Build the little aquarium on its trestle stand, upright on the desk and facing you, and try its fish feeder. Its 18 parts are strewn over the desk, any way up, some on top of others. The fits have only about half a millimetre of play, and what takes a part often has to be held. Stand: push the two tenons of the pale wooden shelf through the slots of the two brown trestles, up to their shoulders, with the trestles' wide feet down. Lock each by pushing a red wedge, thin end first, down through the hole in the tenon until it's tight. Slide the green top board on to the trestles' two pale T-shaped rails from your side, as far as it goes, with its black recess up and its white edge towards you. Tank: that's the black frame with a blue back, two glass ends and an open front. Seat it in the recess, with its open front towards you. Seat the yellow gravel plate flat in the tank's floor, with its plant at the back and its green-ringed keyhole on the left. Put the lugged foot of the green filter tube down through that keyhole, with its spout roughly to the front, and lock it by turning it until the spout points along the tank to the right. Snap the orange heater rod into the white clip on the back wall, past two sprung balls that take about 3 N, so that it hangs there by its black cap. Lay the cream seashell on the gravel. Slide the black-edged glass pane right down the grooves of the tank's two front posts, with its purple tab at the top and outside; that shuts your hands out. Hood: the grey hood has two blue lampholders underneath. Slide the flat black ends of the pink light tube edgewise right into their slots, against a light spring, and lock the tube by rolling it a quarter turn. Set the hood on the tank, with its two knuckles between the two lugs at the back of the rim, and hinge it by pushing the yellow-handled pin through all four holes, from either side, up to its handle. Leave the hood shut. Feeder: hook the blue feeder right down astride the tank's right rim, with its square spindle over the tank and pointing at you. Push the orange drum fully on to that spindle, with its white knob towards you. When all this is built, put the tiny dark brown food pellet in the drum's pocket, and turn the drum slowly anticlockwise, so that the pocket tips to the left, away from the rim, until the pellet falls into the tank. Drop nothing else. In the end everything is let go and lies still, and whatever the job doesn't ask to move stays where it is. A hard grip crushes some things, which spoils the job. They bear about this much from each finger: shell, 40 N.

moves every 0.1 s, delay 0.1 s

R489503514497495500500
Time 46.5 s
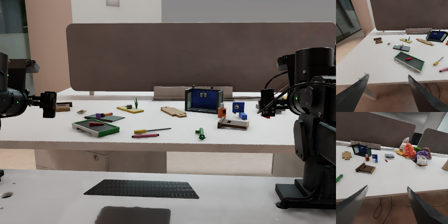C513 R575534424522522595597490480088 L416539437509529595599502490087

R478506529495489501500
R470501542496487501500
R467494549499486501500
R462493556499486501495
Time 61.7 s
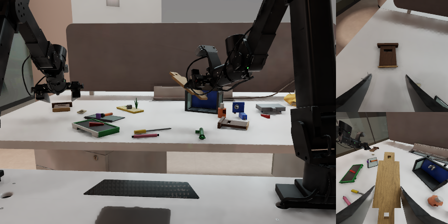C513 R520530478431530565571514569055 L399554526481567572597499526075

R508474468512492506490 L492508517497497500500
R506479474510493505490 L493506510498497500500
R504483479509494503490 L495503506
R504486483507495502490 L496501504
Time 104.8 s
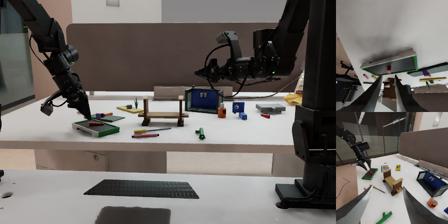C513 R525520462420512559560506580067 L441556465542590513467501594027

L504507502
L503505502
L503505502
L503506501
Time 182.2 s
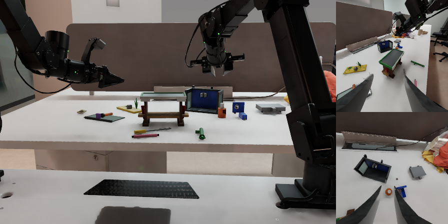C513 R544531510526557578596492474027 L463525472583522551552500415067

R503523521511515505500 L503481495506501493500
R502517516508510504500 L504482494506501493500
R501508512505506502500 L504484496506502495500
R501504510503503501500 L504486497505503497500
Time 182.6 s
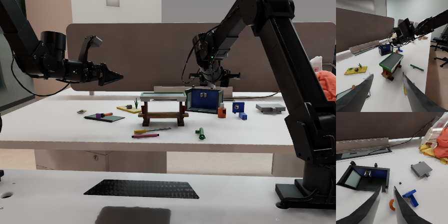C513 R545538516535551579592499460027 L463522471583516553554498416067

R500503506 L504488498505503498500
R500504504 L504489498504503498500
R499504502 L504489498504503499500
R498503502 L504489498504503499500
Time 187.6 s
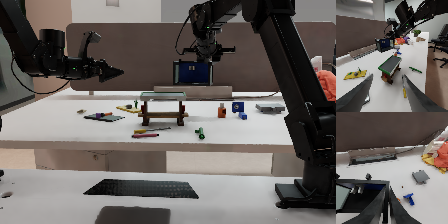C513 R536517514523554581596499473008 L464519470585512552552501415067

R453472458503486503492
R457479463504487503492
R460485468504488503492
R471496479505491504492
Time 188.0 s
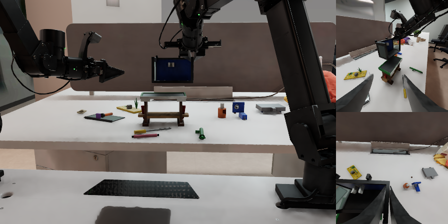C513 R518513497505558581600500494008 L464519470585512552552501415067

R481504488505495504492
R492504499506499503492
R496500504507501503492
R498492507508502503492
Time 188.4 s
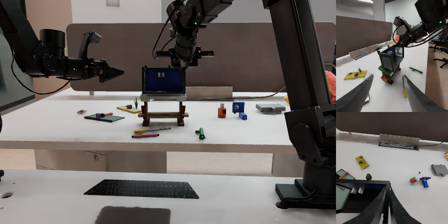C513 R512521490498560580600501502008 L464519470585512552552501415067

R499491507507502503492
R500492506505502502492
R500492505504502502492
R500492505504502502492
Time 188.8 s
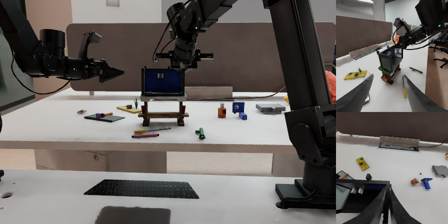C513 R512521491498557582600501502008 L464519470585512552552501415067

R500492505504502502492
R500492505504502502492
R500492505504502502492
R500492505504502502492
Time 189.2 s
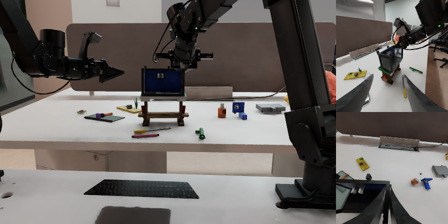C513 R512521491498557582600502502008 L464519470585512552552501415067

R500492504503502502492
R501493503503502501492
R501495503
R500495502
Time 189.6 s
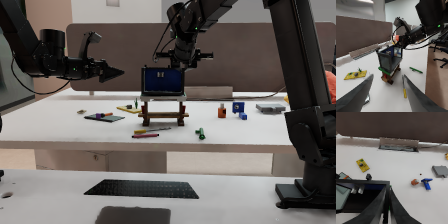C513 R512520491498555583600502500008 L464519470585512552552501415067

R500497501
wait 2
R500500501500499501492
R499502501
R498505500
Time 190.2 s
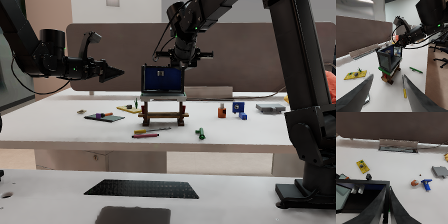C513 R512520492498554584600503500008 L464519470585512552552501415067

R499507500
R501508501
R501506502
R503504503
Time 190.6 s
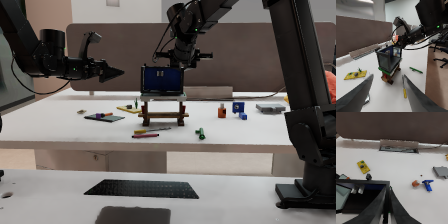C513 R512521492498554584600504501008 L464519470585512552552501415067

R503503503
R501502501502498499492
R498502499504498498492
R498502497504499497492
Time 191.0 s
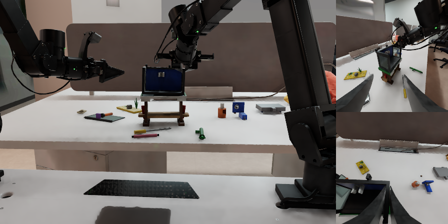C513 R512521493497552585600504501008 L464519470585512552552501415067

R500502496504500496492
R499503496503500497492
R499503496
R500504496
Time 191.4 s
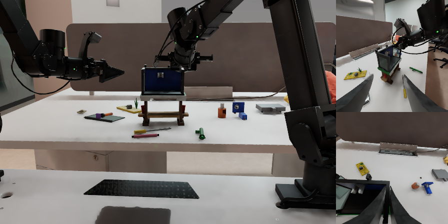C513 R512521492499548588600502501008 L464519470585512552552501415067

R501504497
R501504498
R501504498
R501504498
R501504498
R501504498
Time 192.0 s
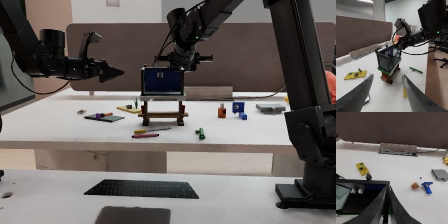C513 R512521492499548588600501501008 L464519470585512552552501415067

R500503498
R500503498
R500503498
R501503499
R500502499
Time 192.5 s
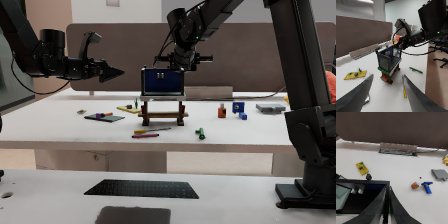C513 R512521492499548588600500501008 L464519470585512552552501415067

hold
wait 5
R500501500499500500514
R500502500499500500513
R500501500500500500510
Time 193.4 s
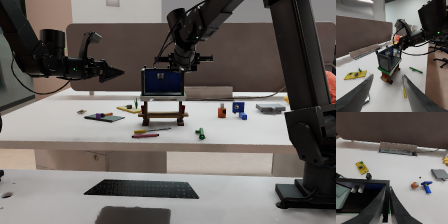C513 R512523491499550586600499501019 L464519470585512552552501415067

R499496503
R499496503
R499497502
R499494494
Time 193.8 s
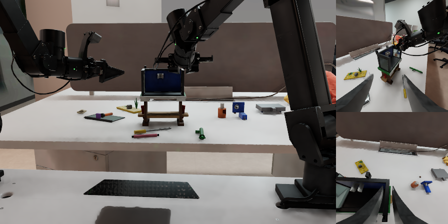C513 R512522491499549587600500501019 L464519470585512552552501415067

R499490487501499500500
R500486480501498500500 L498507512498498502500
R502485479501498500500 L496514524497496503500
R503487478500497500500 L494524539495493506492
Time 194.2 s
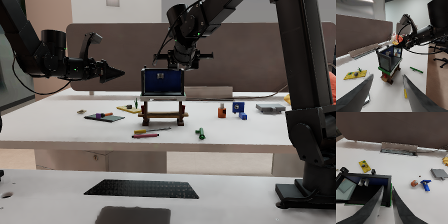C513 R511518485496548588600501504019 L464522474584514552553500415067

R503487477500496500500 L491529549494491507492
R507477473501485506514 L489533558493491509471
R511468469502475512514 L489536562492491510475
R515474472508467514535 L489539562492492511483
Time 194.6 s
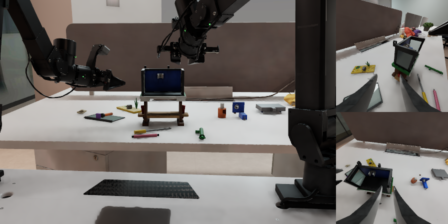C513 R513512477483547586599506516028 L461532492578525558560498420044

R514488474513463514528 L490540561491493511495
R511509477516464510516 L491537556492494511500
R508514479518467508500 L492534551492495511500
R505515482518474505500 L494529542493496509500
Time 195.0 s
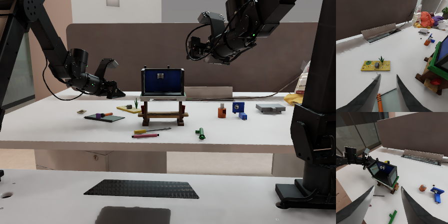C513 R522513467439528574579517559059 L459547518568542560567499426034

R504514485517478503500 L496525535494497507500
R503510490514485502500 L499519525496499505500
R502506493510489501500 L502514518497500504500
R501504495508492500500 L504508511
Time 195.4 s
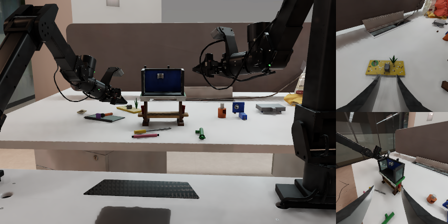C513 R524518463424514563564510576059 L458555528564549559568499427034

R502506495506494500500 L503504507
R501504496503496500500 L503502504
R500501498 L503501503
L502500502
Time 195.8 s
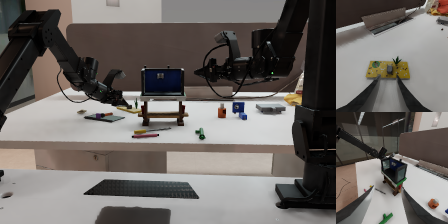C513 R524519462420511560560507579059 L459557530563550559569499427034

hold
hold
hold
hold
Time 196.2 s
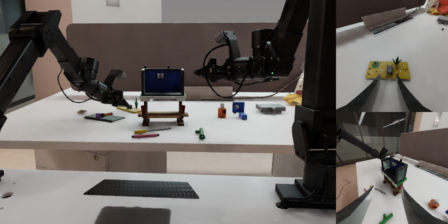C513 R524519462420511559560506580059 L459557531563551559569499427034

hold
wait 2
L503501501
L506503503
L507504504
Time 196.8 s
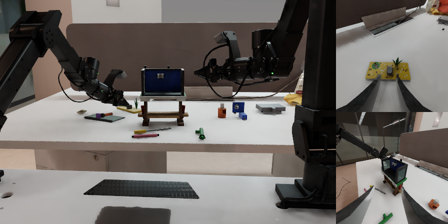C513 R524519462420511559560506580059 L460557531563551559569500427034

L506505504
L503503504
L503503504
L504504504
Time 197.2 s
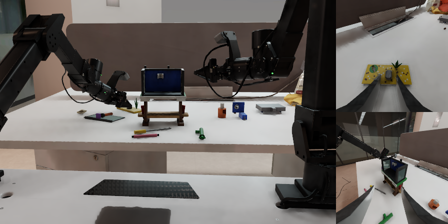C513 R524519462420511559560506580059 L462558533563551559568500427034

L504504503
L503503502
L502502501
L500501501500500499466
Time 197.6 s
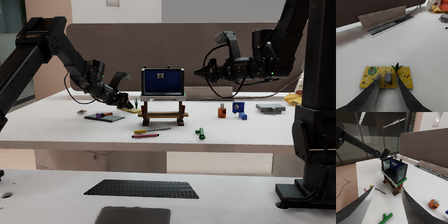C513 R524519462420511559560506580059 L463560534563551559568501427034

L500501500500500499466
L500500500500500499480
L500499501500500499486
L500499501500500499486
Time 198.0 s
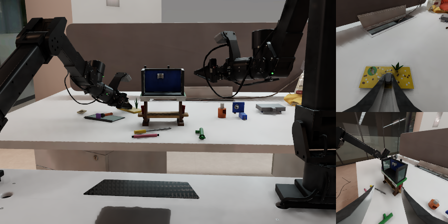C513 R524519462420511559560506580059 L463560534563551559568500427015

L500499500500500499486
hold
hold
hold
hold
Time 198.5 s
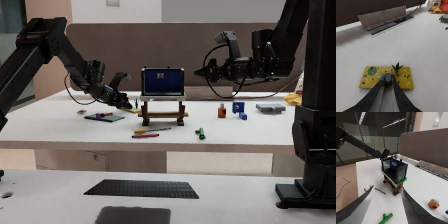C513 R524519462420511559560506580059 L463560534563551559568500427015

R510498496497506498500 L500491500
R519496492494511497500 L499483500
R535496487489520494500 L498476494
R545499483484525492500 L497470490
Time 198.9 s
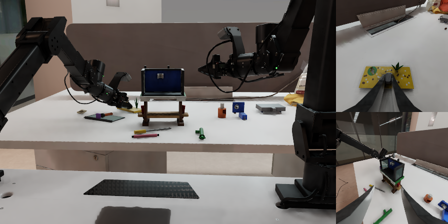C513 R530516459428517568569507572059 L463558533563551558568499427015

R554500479480530490500 L492466473
R559502475477531488500 L487467457500499500490
R556502476477528487500 L483461448
R551504476478525488500 L481456446503498500490
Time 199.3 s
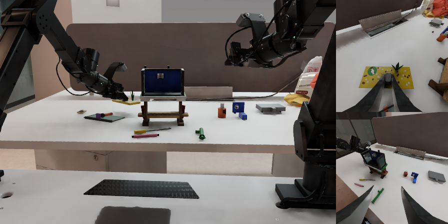C513 R548512452457538582590509543059 L460548520563552557568498427015

R540506479481519490500 L483458443501496501490
R533504482485516491500 L486462441499494502490
R522503487489510493500 L491470438494488505490
R516501490493507495500 L497477435489484507490
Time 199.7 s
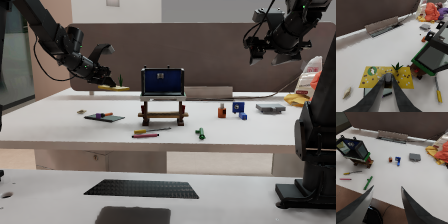C513 R563512446484559579598503518059 L453531495557554562574499433015

R511501493495505497500 L506485432487480511490
R510501494495505497500 L510491432486476514490
R506500496497503498500 L517499433492474517490
R503501498 L519503434498473519490
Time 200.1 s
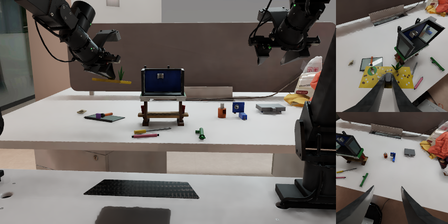C513 R566512444490563577599500513059 L461524469533568565587504451015

R501501499 L527506442510474519490
L532504451521475517490
L540504482524477512490
L545503510523478507490
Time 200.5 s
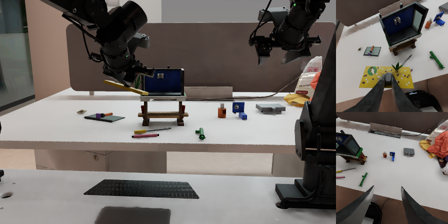C513 R566512444490564576599500513059 L478528449502560580592530476015

L541499533516482502490
L534497540510487500490
L525497537505491501490
L518499532503493503490
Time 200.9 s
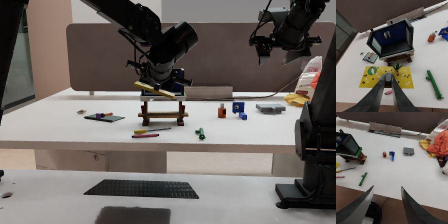C513 R566512444490564576599500512059 L493529460490550586595531493015

L509500524502494504490
L503499518502495504490
L497497513502496504490
L495496510502496504490
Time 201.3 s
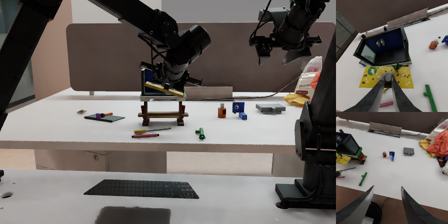C513 R566512444490564576599500512059 L499530470486550586595531498015

L494496507502496504490
L494497505502497504490
L493496503502497504490
L493495502503497503490
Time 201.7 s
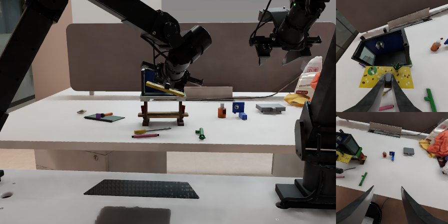C513 R566512444490564576599500512059 L499530472484550585595531499015

L494496501503498503490
L494496501503498503490
L494495501502498503490
L495496501502498503490
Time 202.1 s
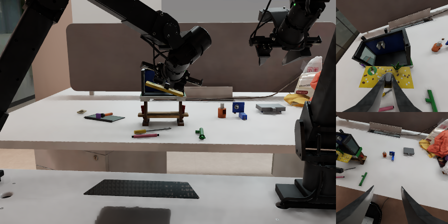C513 R566512444491564576599500512059 L498530472483549586595532500015

L497497500
L498498500
hold
hold
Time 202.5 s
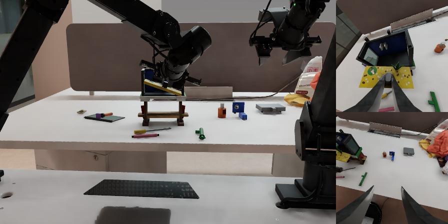C513 R566512444490564576599500512059 L497529472481547586594534502015

hold
L500499503
L500499506499501500490
L500500513
L501501517
L502502520
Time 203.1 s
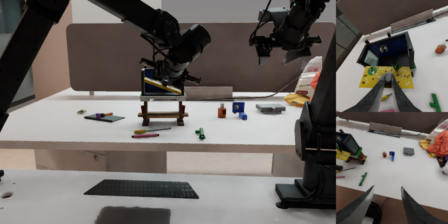C513 R566512444490564576599500512059 L497528476481547586594535502015

L503502520
L503503520
L504503519
L504502518
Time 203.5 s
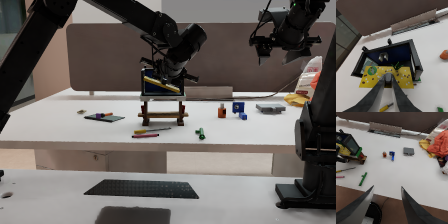C513 R566512444490564576599500512059 L496529483480547586594535502015

L504502516
L503502513
L503503508500502495490
L503504503500502491490
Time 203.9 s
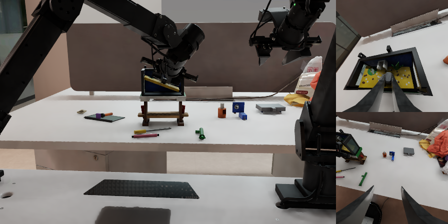C513 R566512444490564576599500512059 L496529488481547586594534502015

L503504501500501488490
L503500501500501486490
L503499501501501485490
L502500501500501485490
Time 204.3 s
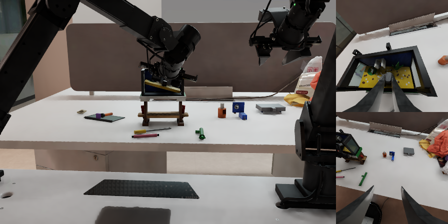C513 R566512444490564576599500512059 L496531487487550586597523501015

L503500502500501485490
L503499502500501486490
L502502501501501487490
L502504501501501488490
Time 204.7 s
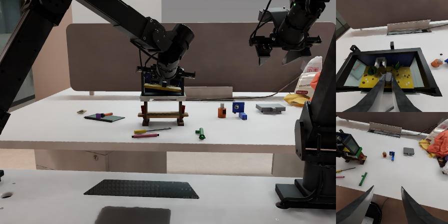C513 R566512444490564576599500512059 L496532487495551586600510501015

L502505501500500489490
L503502502500500492490
L503499501500501495490
L503498501501501497490
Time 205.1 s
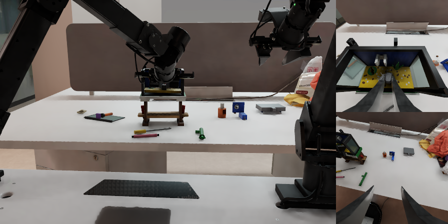C513 R566512444490564576599500512059 L496534488497551586600503501015

L503498500500501497490
L502498501500501497490
L502498501
L502498500
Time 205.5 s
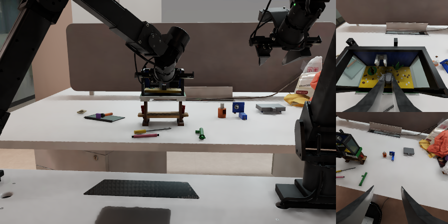C513 R566512444490564576599500512059 L496534488498551586600502501015

L502499500
hold
hold
hold
